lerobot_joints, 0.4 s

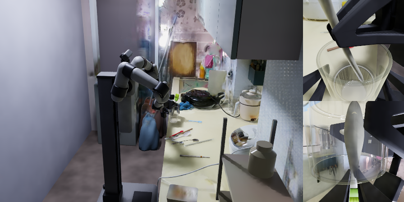R joints -72 14 -113 -112 -116 27 -54, 361 194 142, 68 68 -27, -71 71 1, 10. L joints -52 64 -107 -78 65 -67 -46, 357 184 75, 26 -96 -13, -96 -27 0, 79. Torso joints 609. Base. Camera 374 -1774 882, -9 93 -34, 100 10 0
{"right_j1.pos": -72.0, "right_j2.pos": 14.3, "right_j3.pos": -112.8, "right_j4.pos": -112.0, "right_j5.pos": -115.6, "right_j6.pos": 27.4, "right_j7.pos": -54.0, "right_grip.pos": 12, "left_j1.pos": -51.8, "left_j2.pos": 63.9, "left_j3.pos": -106.6, "left_j4.pos": -78.5, "left_j5.pos": 65.5, "left_j6.pos": -66.6, "left_j7.pos": -45.5, "left_grip.pos": 88, "t1.pos": 608.9, "forward.pos": 0.0, "left.pos": 0.0, "turn_left.pos": 0.0}

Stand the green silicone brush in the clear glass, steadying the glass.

{"right_j1.pos": -72.1, "right_j2.pos": 13.7, "right_j3.pos": -113.1, "right_j4.pos": -111.1, "right_j5.pos": -115.5, "right_j6.pos": 27.8, "right_j7.pos": -54.1, "right_grip.pos": 0, "left_j1.pos": -51.8, "left_j2.pos": 63.9, "left_j3.pos": -106.6, "left_j4.pos": -78.5, "left_j5.pos": 65.5, "left_j6.pos": -66.6, "left_j7.pos": -45.5, "left_grip.pos": 56, "t1.pos": 608.9, "forward.pos": 0.0, "left.pos": 0.0, "turn_left.pos": 0.0}
